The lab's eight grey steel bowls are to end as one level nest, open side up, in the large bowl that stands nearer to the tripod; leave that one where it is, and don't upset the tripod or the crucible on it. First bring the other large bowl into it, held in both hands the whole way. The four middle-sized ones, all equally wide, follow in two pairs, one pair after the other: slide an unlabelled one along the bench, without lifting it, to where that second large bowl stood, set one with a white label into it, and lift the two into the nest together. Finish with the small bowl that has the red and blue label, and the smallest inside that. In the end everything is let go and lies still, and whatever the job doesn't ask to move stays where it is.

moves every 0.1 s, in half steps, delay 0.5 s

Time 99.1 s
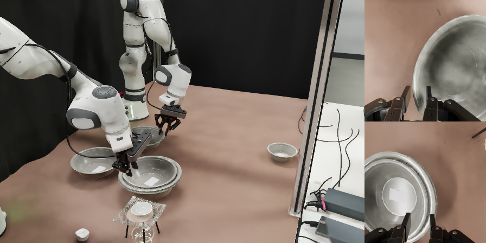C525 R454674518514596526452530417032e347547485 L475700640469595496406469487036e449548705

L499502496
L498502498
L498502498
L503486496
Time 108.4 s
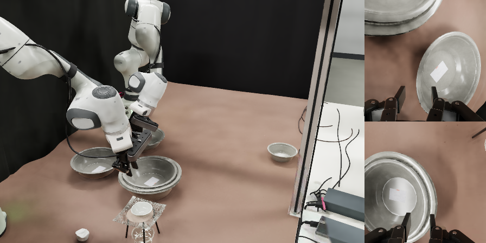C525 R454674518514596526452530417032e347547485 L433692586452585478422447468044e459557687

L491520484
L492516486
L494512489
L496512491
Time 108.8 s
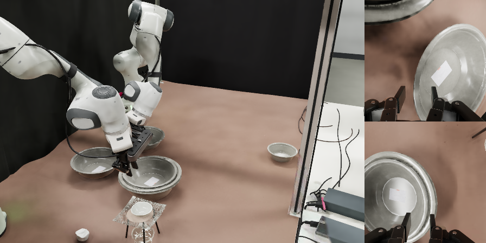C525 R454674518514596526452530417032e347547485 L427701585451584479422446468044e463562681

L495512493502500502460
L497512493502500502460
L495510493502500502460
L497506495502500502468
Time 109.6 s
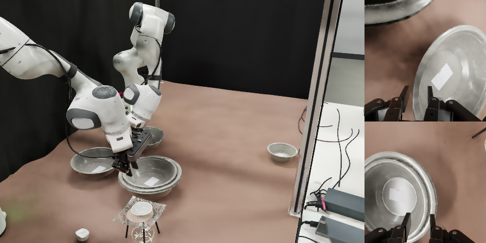C525 R454674518514596526452530417032e347547485 L426703584450584479422446468028e464565678

L500498502500500500493
hold
hold
hold
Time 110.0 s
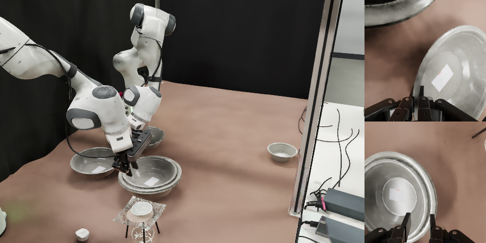C525 R454674518514596526452530417032e347547485 L426704583449584479423445467007e465566677

hold
L500478502
L500458502
L500432502
L499408504
L500394508
L502388511
L501398514
L501410516
L499438518
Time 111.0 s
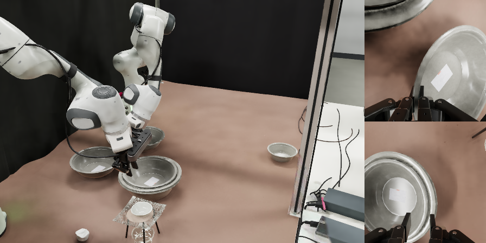C525 R454674518514596526452530417032e347547485 L425699582450584478423445468007e463563680

L499462518
L497480518
L497488518
L495490515
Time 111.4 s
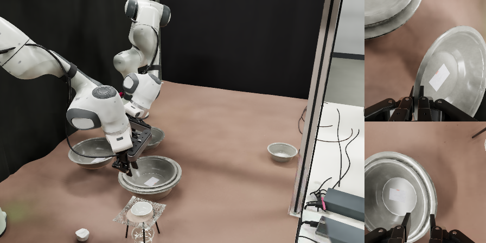C525 R454674518514596526452530417032e347547485 L426687581450584478422445469007e458558685

L498490512
L500490508
L501492504
L500496502
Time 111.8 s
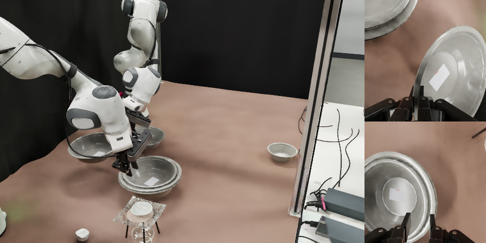C525 R454674518514596526452530417032e347547485 L426682582450584478422446468007e454555689

hold
hold
hold
hold
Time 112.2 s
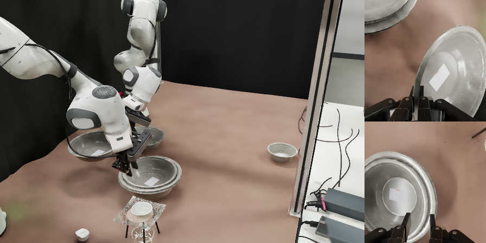C525 R454674518514596526452530417032e347547485 L426681583449584479423445467007e454554690

hold
hold
hold
hold
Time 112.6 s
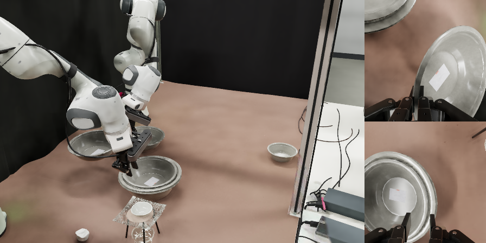C525 R454674518514596526452530417032e347547485 L426681584450584479423445467007e453553690

hold
R495500515500502500513 L514502515
R488500530500504500513 L527502531
R483502546500508498510 L543504553
R480502553500512498500 L554502571
R477502559500514498500 L558498580
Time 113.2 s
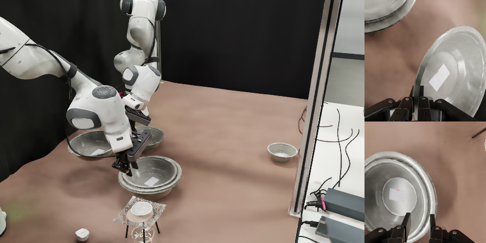C525 R454674518514596526452530417032e347547485 L426681584450584479423445467007e453553691

R477502559500514498500 L557496584
R479500557498514498500 L555494586501500494493
R479500555498514498500 L553494587501502494493
R479502555498514498500 L555496588501502494493
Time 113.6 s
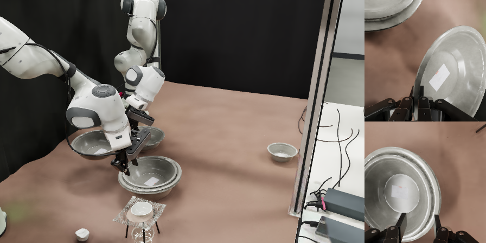C525 R452674522514595526451530418045e346546486 L430682587448583478424444468007e453553692

R479502557498514498500 L557496586501502494493
R479502557499514496500 L559496586
R479502557501514496500 L559496584
R479504557500514498500 L557496584
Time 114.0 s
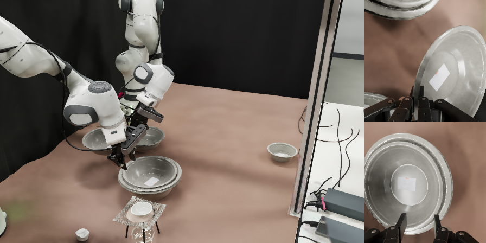C525 R448674533516595526446530422045e345546487 L439683599447582478425443468007e449549698

R479504557500514498500 L555496584
R481504557500514498500 L555496584
R483504560500514498500 L555496584
R483506560500514498500 L555496584
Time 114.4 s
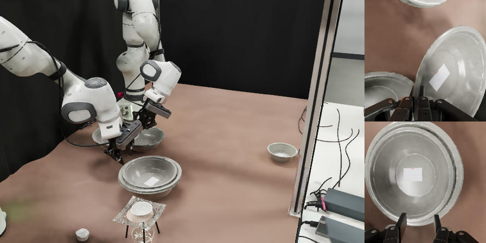C525 R444675541518595525442530425045e344546489 L447683609448582478424443468007e444547702

R484508562500514498500 L555496584
R484512564500514498500 L553500585
R484514564500514498500 L555506588505504497493
R485514566502514498500 L546528578507504497493
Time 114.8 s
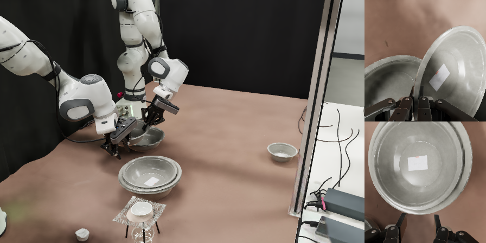C525 R440674550520595524437531429045e343546490 L456683620448583478424444468007e440546706

R487514569502514498500 L538550566507504497493
R489512571502514500500 L522558547506504499493
R490512573502514500500 L513562527504504499493
R494510576502514500500 L508556514
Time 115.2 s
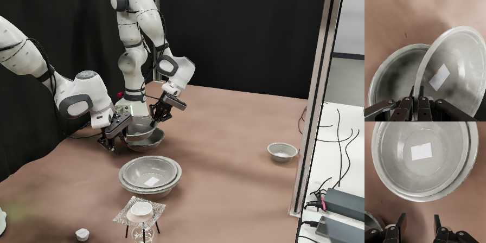C525 R436674560523595522433531433045e343546492 L465684632449582476424443468007e438546708

R493512578504514501500 L504546509
R493512578504514501500 L505534507
R491514578502514500500 L507522507505504497493
R491514578502514500500 L509514506505504497493
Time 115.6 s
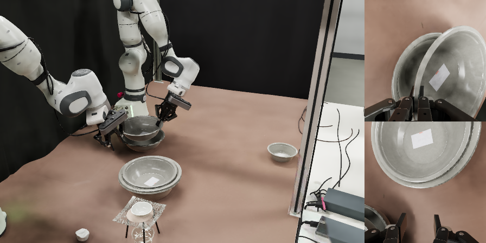C525 R432675568525595521429532437045e344547493 L469688639449583476424444467007e441546708

R492514576502514502500 L509510506503504496493
R492514574500514502500 L509510506503504496525
R495514570498516502500 L509510506503504496525
R495514570498516502500 L507508503502504498524
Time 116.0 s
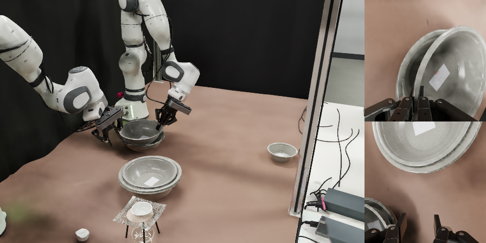C525 R428675579527594520426534442045e346548496 L469694640449582476424443467007e447547707

R497514571498516502500 L504506501502502498515
R497514571498514502500 L500504498502500500506
R497514569498514502500 L498504500
R497516569498516500500 L507490505
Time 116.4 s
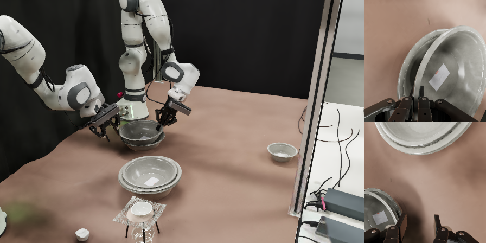C525 R424675588528594520423535447045e348549499 L470694640449583477424444468012e448547707

R497516571498516500500 L517474509
R497518573496516499500 L524462513505500497512
R499518571496514499500 L526454513505500493512
R502516564496514499500 L524450513506500491510
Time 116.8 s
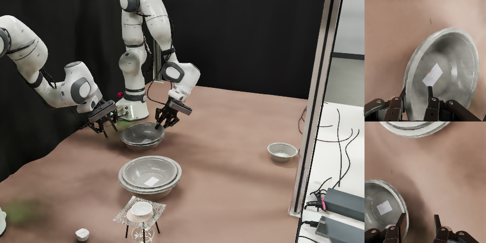C525 R420675598529594519419535452045e350551503 L471695640450583478423445469032e449547707

R509516549498510500500 L516454513503498493500
R513516539498510500500 L514458515506498489500
R514516533496508499500 L513464519509498485500
R513514531496508499500 L510468520509498483500
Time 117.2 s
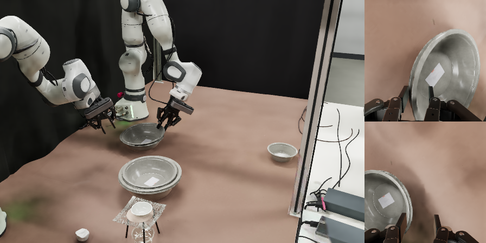C525 R416676606531594517417535457045e352552507 L473694641450584479422446468039e448547707

R511514530496508499500 L508472520509500483500
R511514529496508499500 L505476519509500483500
R512514523496506497500 L503478519509500483500
R515514515 L503480519509498483500
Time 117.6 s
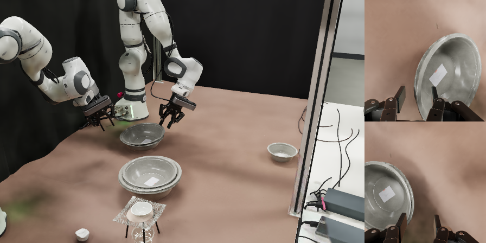C525 R414676613531594516415535461045e353554511 L478690642455587480419451467044e444546708

R516514511 L503482517509498483500
R517512507 L501488516507498487500
R517512507e502510521 L497490514504498491500
R517512507e502510521 L495494513503498493500
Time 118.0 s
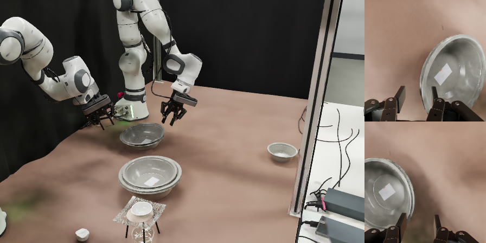C525 R413676616531594516414535463045e354555513 L481687643460590483416457466044e439545709

R513512508 L493496513503498494500
R505508507 L494496511503498494500
R503504505 L494496511503498494500
L494494509503498494500
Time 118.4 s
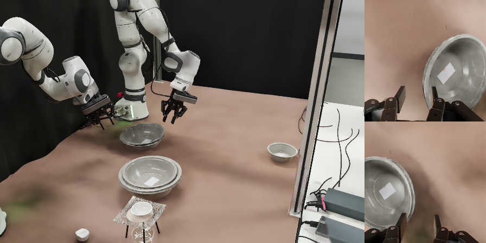C525 R413677617532593515414536463045e354556514 L482685643464592485415462465044e435545710

L495494507
R496498497 L497496504
R496498497
R496498497
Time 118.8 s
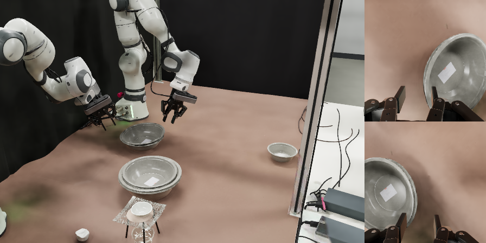C525 R415678618533593514414536463045e354557516 L482685644465593486414462465044e434545710

R497498495 L499502496
R499498496 L499502494
R499498496 L499502494
R499498496 L499502494
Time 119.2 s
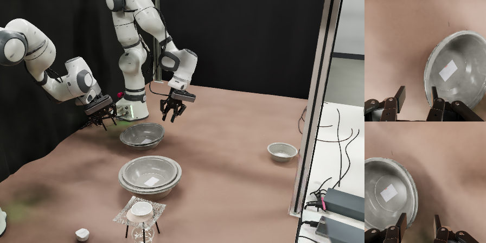C525 R416678618533593513414536464045e354557517 L481684645468594487413465464044e431545710

R499498496 L499502494
R499498496 L499502494
R499498496 L499502494
R499498496 L499500494
R499498496 L501500494
R499498496 L503498494
R499498496 L503498494
R499498496 L503498496
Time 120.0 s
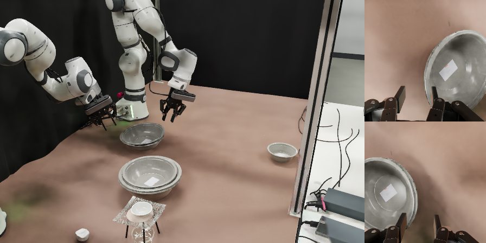C525 R415678618533594513414535464045e354557517 L481684646468594487414465463044e430545710

R498500498
hold
hold
hold
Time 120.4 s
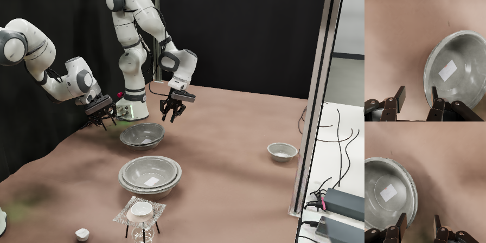C525 R416678618533594513414535464045e354557516 L481685645467594487414465463044e431545710

hold
R509510506500500502500 L503522494501502494500
R517518509499500504500 L507542487504502489500
R526530513499500506500 L503558484507502487500
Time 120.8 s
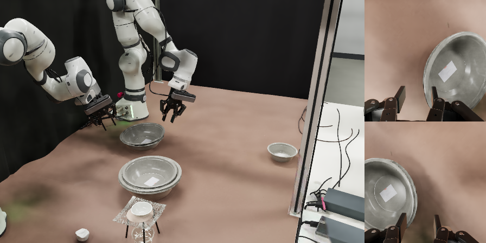C525 R415678618533594513414535464045e354557516 L481685645467594486414465463044e432545710

R535540521499500506500 L494566489508500489500
R543548529499500508500 L487562495507500493500
R549554534499500508500 L482556501507500495500
R548560536499500508500 L485538505507502497500
R544564535e539552550 L490524508505502497500
R538564534e534550549 L492502509
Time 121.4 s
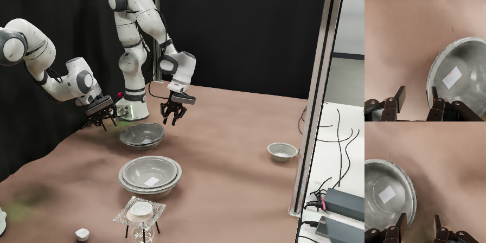C525 R416680617531594513413534463045e355558517 L483690641473595486412470464044e436545709

R534562535 L490484508
R527558538 L473484505505500497500
R524556537 L455486500505500497500
R522548533 L448504508
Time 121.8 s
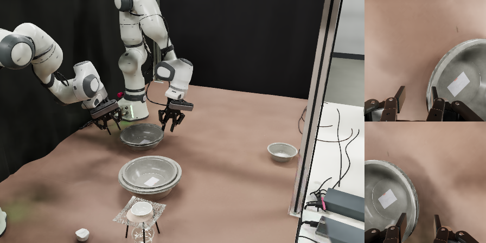C525 R421685618528595511412531463045e359561520 L481696640473595487412470463044e442546707

R521542530 L447520523504500501500
R519536530 L466530528
R517532528 L485536526
R515526527 L495528517
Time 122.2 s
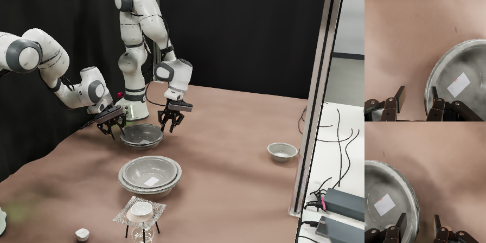C525 R424692619527596510412529463045e362566524 L479696639473595487412470464044e443546706

R514520525 L494518511
R514516525 L494510509
R514514525 L497506507
R512514523502498498460 L499502508500502498460
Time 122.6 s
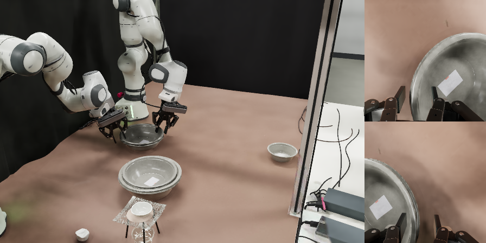C525 R425697620526596510411528463045e364568527 L473698639472595488412470463044e441546706

R512516523502498498460 L499502508500502498460
R510516520502498498460 L499502508500502498460
R510512514502498498469 L499502508500502498468
R505508507500498498479 L499500506500500498478
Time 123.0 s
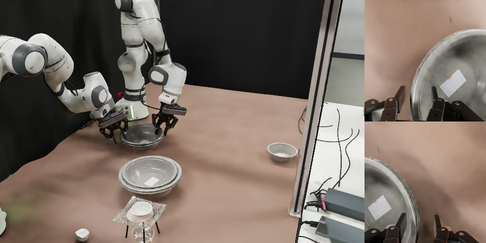C525 R426698620526596510411528463045e364569527 L472701640472595488412469463044e444547705

R502506502500500500485e495502507 L499500504500500500485
R500506502500500500486 L499500504500500500485
R500506502500500500486 L499500504500500500485
R500506502
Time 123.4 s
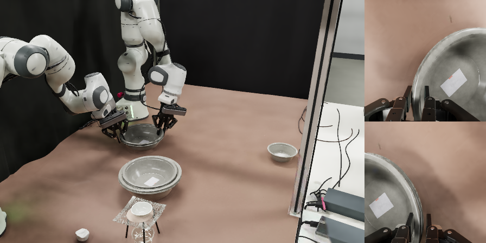C525 R427699623527596511412529463018e365571529 L472701640472595488412470463019e444547705

R500506502
R500506502
R500506502
R500488502 L500482502
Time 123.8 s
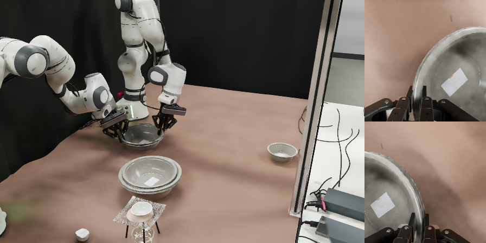C525 R427699623528596511412530463015e365571529 L472701641473595488412470463015e444547705

R500470502 L498464500
R502448498 L502442498
R505424493 L505420493
R515408483 L516408481
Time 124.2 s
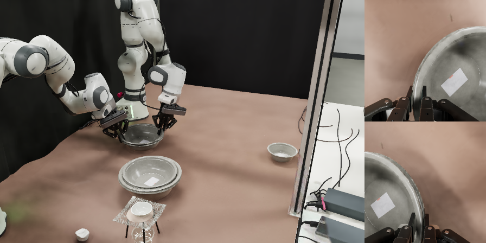C525 R427699623528595511412530463015e364571530 L472701641473595488412470463015e443547705

R524400470 L524404468
R536404458 L535410456
R544410449 L542418449
R542422451 L540432449
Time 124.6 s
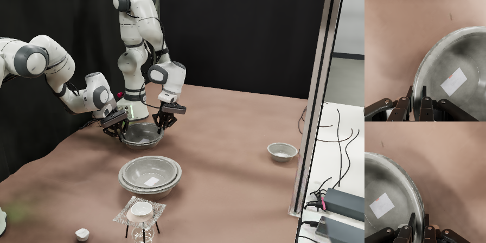C525 R428698624527596512412530463015e364571529 L472699642473595488412470463015e440546706

R538432452 L536444452503498507490
R521446463 L520460461505498507490
R508458471 L506472471504498509490
R496466477 L497482475504500509490
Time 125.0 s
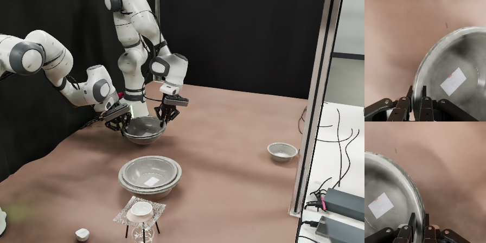C525 R432689622527595512412530463015e363568526 L477689640475596487411472464015e430545709

R494468480 L492484478504498509490
R494468480 L492484478502498509490
R494468478 L494484478502498509490
R495470481 L494486478503498507490
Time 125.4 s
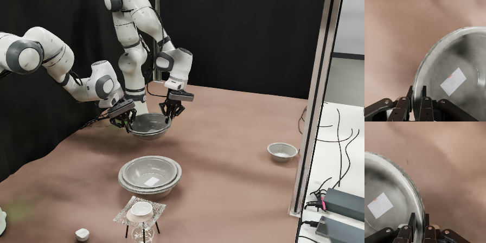C525 R438683619528595512412530463016e364565523 L483683637476596487411473464015e430545709

R497478485 L497492485
R498486491 L496498491
R498492498 L496504499
R499496504 L497506504
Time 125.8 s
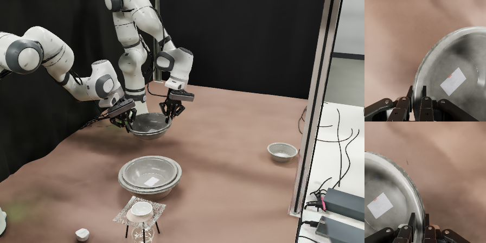C525 R438682618527596512412530463016e364565522 L483682636475596488411472464014e430545709

R501496506 L499506506
R503496507 L501504506
R503496507 L501502504
R503496507 L501502504
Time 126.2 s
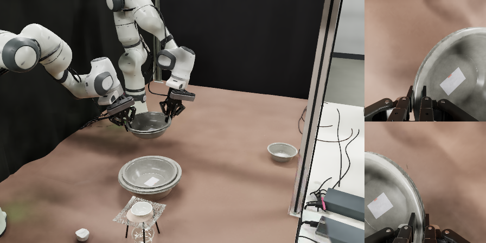C525 R437680615527596511412529463016e363563520 L482680633473595488412470463014e432545709

R503496507 L501502504
R503496507 L501502504
R503496505 L501502504
R503496505 L503502505
R507490483502496498490 L504496489500496498490
R512486459502490498490 L505490472500492498490
R515480434502486498490 L505484454498488498490
R516476414502484498490 L504480438498486498490
R512476403502484500490 L500480427498484500490
R509478398502484500490 L496482422500484502490
